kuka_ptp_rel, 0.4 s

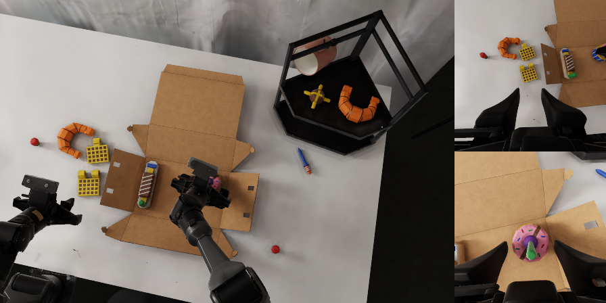R joints 49 111 -72 -37 42 80, 359 -56 49, 47 -9 -88, -16 -99 2, 89. L joints -1 52 -35 -5 46 6, 223 281 162, 50 -3 -86, -7 -100 0, 43. Camera 122 -165 1272, 27 6 -96, 21 -98 0

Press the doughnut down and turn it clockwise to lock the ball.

R: PTP_REL {A1 -3.84, A2 -3.24, A3 5.16, A4 4.71, A5 -10.00, A6 -18.97}
R: GRIP(90.5)
L: GRIP(42.7)
